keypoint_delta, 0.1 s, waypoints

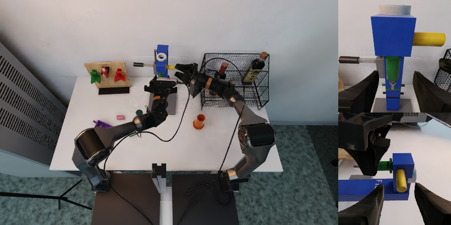R 50 623 525, -90 -1 44, 1 -100 -2, 46. L -20 671 522, 6 18 98, 100 1 -6, 48. Camera 965, 2 89 46, 100 -2 0

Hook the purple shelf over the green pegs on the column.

R506500493498501496502493500 L496496488503501501494502500
